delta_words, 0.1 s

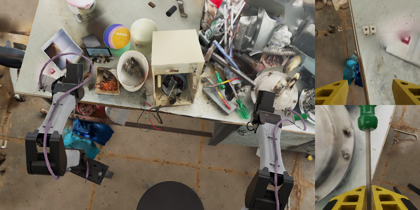R 425 1195 254, 46 88 14, 18 6 -98, 5. L -387 1176 372, -60 76 26, 32 -8 94, 48. Camera 1267, 0 97 26, 100 0 0

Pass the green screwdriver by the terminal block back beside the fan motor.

R right 5 down 34 near 15 tipnear 5 cw 1 tipright 1 close 5 L left 56 down 14 away 31 tipnear 1 ccw 11 tipleft 15 open 1
